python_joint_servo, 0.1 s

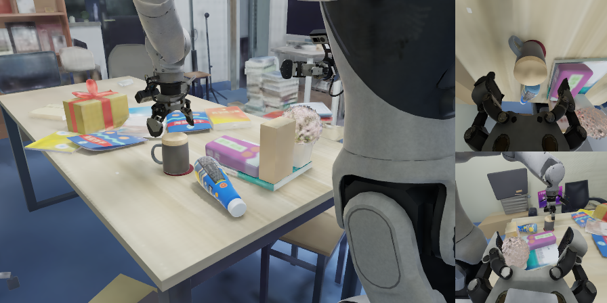R joints -24 -29 -3 -87 -52 -51 -50, 364 -113 276, 1 99 11, 100 0 -8, 117. L joints -11 -60 35 -70 -42 35 -50, 487 237 122, 0 1 -100, 15 -99 -1, 117. Camera -379 675 466, 74 -54 -39, -59 -81 -1
right.servo_j([-0.419, -0.502, -0.045, -1.525, -0.907, -0.890, -0.878])
right.gripper.move(0.117)
left.servo_j([-0.199, -1.049, 0.614, -1.221, -0.731, 0.604, -0.869])
left.gripper.move(0.117)

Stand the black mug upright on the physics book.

left.servo_j([-0.145, -1.070, 0.610, -1.179, -0.738, 0.592, -0.837])
left.gripper.move(0.118)
